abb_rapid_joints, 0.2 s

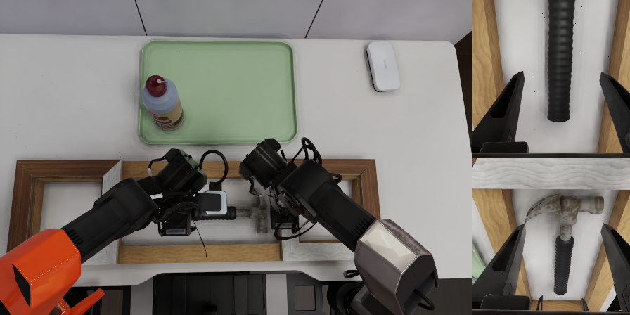R joints 44 109 -94 73 -1 133, 217 -128 103, 0 0 -100, -100 1 0, 66. L joints -49 106 -81 47 -11 40, 208 46 81, 0 -33 -94, -100 -1 1, 68. Camera 146 1 873, 21 -6 -98, -2 -100 6
T_ROB_R: MoveAbsJ [43.8,108.6,-94.3,72.8,-0.9,133.5], vmax, fine, tool0;
T_ROB_R: g_MoveTo 65.8;
T_ROB_L: MoveAbsJ [-48.8,106.2,-80.7,46.6,-11.0,40.3], vmax, fine, tool0;
T_ROB_L: g_MoveTo 68.1;

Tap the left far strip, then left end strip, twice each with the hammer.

T_ROB_R: MoveAbsJ [41.4,106.7,-93.3,73.9,-0.4,130.9], vmax, fine, tool0;
T_ROB_R: g_MoveTo 65.6;
T_ROB_L: MoveAbsJ [-51.8,109.4,-83.4,45.3,-10.0,37.4], vmax, fine, tool0;
T_ROB_L: g_MoveTo 67.3;
